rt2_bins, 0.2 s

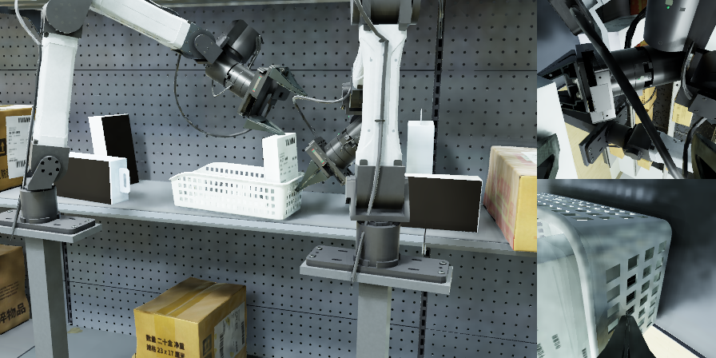R 253 -114 63, -5 73 -68, 1 -68 -73, 0. L 260 -86 207, -6 -87 -49, -4 -49 87, 88. Camera -785 -437 305, 92 35 -21, 35 -94 0

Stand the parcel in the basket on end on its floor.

0 129 128 129 129 127 127 255 128 127 135 122 129 128 26
